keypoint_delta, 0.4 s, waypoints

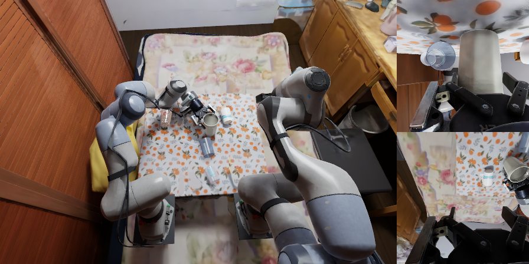R 289 715 557, -4 87 48, -100 0 -8, 88. L 49 1026 628, 61 31 -73, 77 1 64, 88. Camera 1102, -2 87 49, 100 2 0

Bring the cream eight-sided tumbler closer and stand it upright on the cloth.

L473469532504500503497501497
